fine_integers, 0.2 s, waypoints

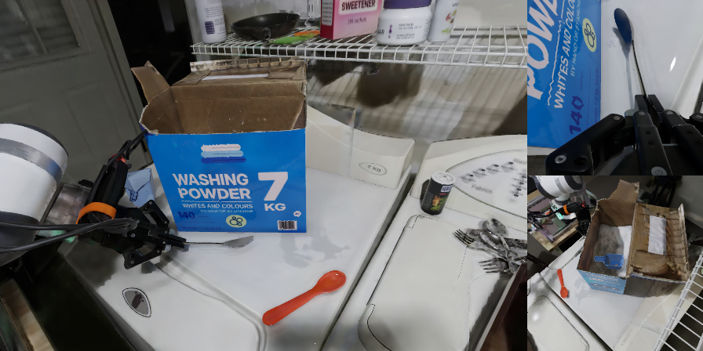R 369 -113 36, 61 -42 -67, -77 -50 -40, 3. Camera 197 -509 446, 62 55 -57, 62 -78 -8
36865,-11288,3646,23893,-15703,12701,325

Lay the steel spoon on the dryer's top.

36941,-11503,3121,23851,-15825,12614,0
